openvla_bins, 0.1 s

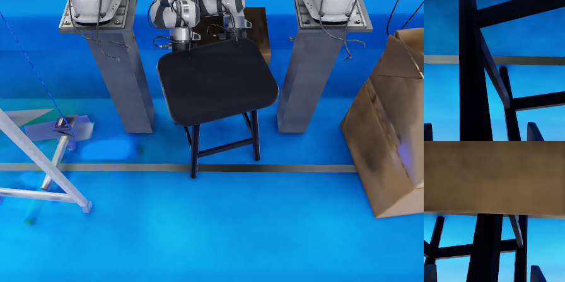R 101 -313 1485, 4 95 31, 100 -4 1, 89. L -129 -249 1445, 0 94 34, 100 0 1, 89. Camera 1449, -1 -51 -86

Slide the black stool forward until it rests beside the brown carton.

129 126 130 130 127 125 254 127 125 131 132 127 127 255
